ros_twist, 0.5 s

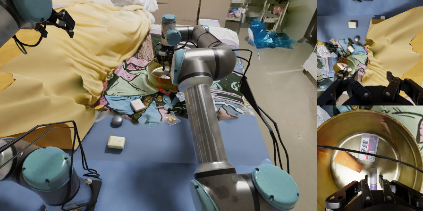R 822 15 14, -1 0 -100, 34 94 0, 38. L 372 368 423, 48 -1 -88, -2 100 -2, 88. Camera -288 -29 735, 73 6 -68, 9 -100 0

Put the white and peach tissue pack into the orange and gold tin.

right_twist: {linear: {x: -0.001, y: 0.000, z: 0.114}, angular: {x: 0.00, y: -0.01, z: 0.00}}
right_gripper: {position: 0.075}
left_twist: {linear: {x: 0.000, y: 0.000, z: 0.000}, angular: {x: 0.00, y: 0.00, z: 0.00}}
left_gripper: {position: 0.088}
